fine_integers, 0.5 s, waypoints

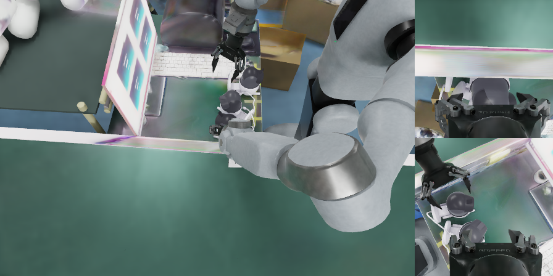R 390 -11 227, 21 18 -96, 87 -48 10, 71. L 354 108 81, 5 -59 -81, 100 5 2, 102. Camera 399 600 947, 3 -46 -89, -100 -7 0
38953,-1143,22684,-26301,-15784,-4224,7096,35380,10820,8127,18022,18874,-5691,10153

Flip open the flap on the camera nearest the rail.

38920,-1626,24146,-26251,-15778,-4183,6998,35302,12104,10879,17997,18850,-5721,10180
